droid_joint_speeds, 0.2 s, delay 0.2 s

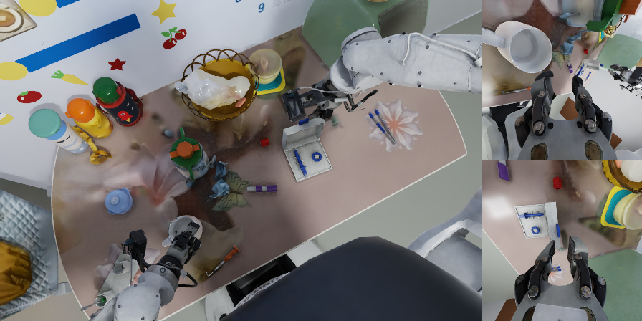R joints 62 -41 -88 -100 -17 -37 17, 394 -366 170, 11 22 -97, 96 -29 4, 25. L joints 36 -24 -5 -135 -65 30 18, 290 77 146, 38 -57 -73, 43 -59 69, 33. Camera 213 -20 914, 22 -14 -97, -54 -84 0

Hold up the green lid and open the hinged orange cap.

[0.00, 0.00, 0.00, 0.00, 0.00, 0.00, 0.00, 0.80, 0.08, -0.22, 0.17, 0.13, 0.75, -0.17, 0.36, 0.72]
